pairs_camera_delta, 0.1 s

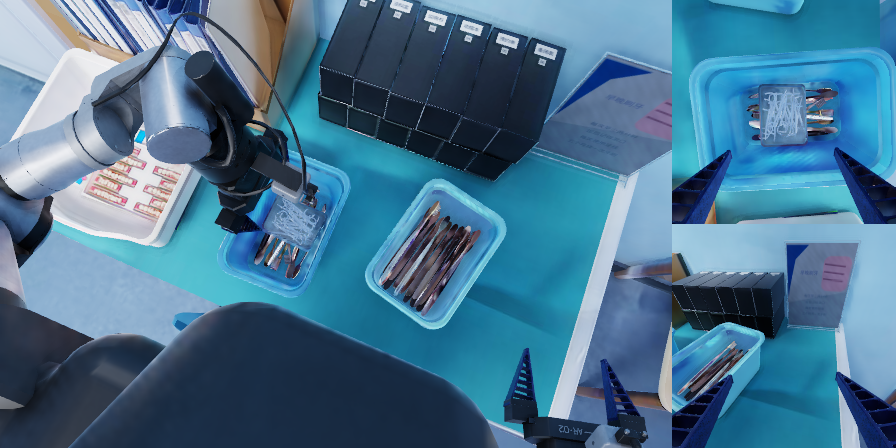R 312 185 630, 13 -86 49, 99 14 -2, 103. L -103 -40 764, 31 36 88, -43 88 -20, 103. Camera 884, 0 -23 -97

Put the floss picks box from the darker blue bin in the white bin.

L: position x=+8 y=+9 z=+26 rotation rx=-0.2 ry=+0.1 rz=+0.0
